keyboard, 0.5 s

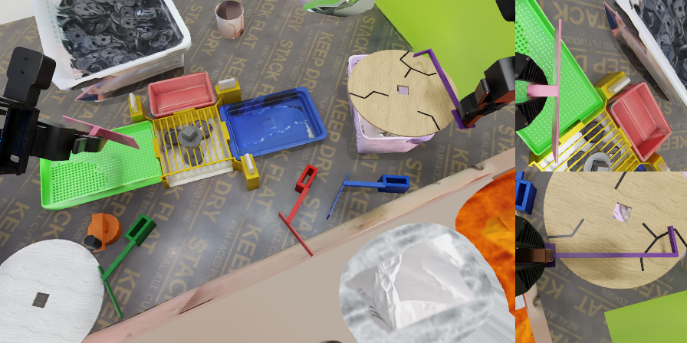R 399 529 386, -3 98 20, 99 0 16, 14. L -319 571 344, 17 87 47, 94 0 -33, 12. Camera 705, 0 90 44, 100 0 0

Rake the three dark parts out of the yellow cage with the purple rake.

R> a119 f3 s45 q17 x14 L> x12
